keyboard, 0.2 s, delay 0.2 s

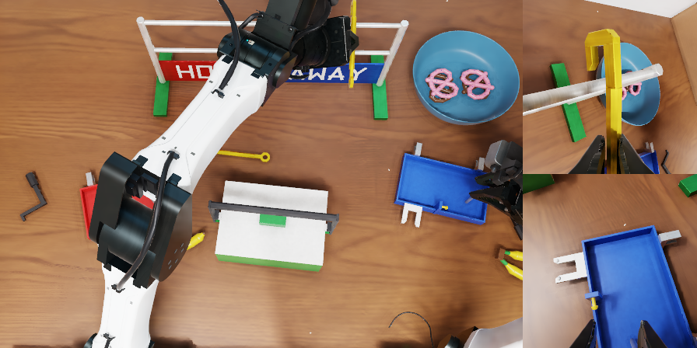R 355 795 255, -62 73 29, 47 5 88, 24. L 138 687 465, 70 57 43, 70 -64 -31, 7. Camera 901, -1 94 33, 100 1 0

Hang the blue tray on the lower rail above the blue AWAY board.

R> d3 f5 s4 q1 L> x7
